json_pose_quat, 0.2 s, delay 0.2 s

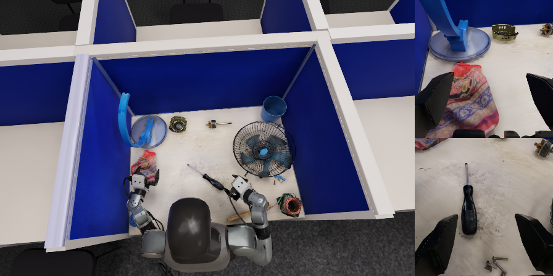R 217 -137 98, 58 61 -54, 71 -70 -3, 64. L 290 223 96, 93 -22 -29, -22 -97 3, 82. Camera 55 -37 1101, 35 -1 -94, -4 -100 0
{"right": {"position": [0.217, -0.137, 0.098], "rotation": [0.198, -0.811, -0.333, -0.439], "gripper": 0.064}, "left": {"position": [0.290, 0.223, 0.096], "rotation": [0.081, 0.799, -0.081, 0.591], "gripper": 0.082}}

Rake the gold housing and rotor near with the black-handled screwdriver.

{"right": {"position": [0.214, -0.114, 0.068], "rotation": [0.213, -0.793, -0.367, -0.438], "gripper": 0.063}}
